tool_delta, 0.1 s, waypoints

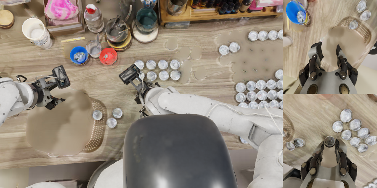R 5 1296 220, -27 90 34, 78 0 63, 36. L -287 1241 196, 41 89 19, 43 0 -90, 42. Camera 1342, 0 99 16, 100 0 0

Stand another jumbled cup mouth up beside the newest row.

R502499512501500501498 L501499499500501500501
